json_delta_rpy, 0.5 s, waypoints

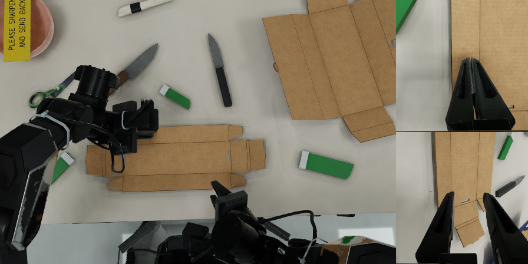R 235 -31 90, 65 36 -67, 73 -4 68, 26. L 369 100 43, -3 -57 -82, -100 4 2, 0. Camera 202 5 909, 19 -1 -98, -7 -100 0

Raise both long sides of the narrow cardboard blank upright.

{"right": {"position": {"x": 1.9, "y": 0.0, "z": -17.2}, "rotation": {"roll": -0.6, "pitch": -4.9, "yaw": -0.3}, "grip": 0.24}, "left": {"position": {"x": 6.1, "y": -0.9, "z": -31.9}, "rotation": {"roll": 0.2, "pitch": -0.5, "yaw": -0.4}}}
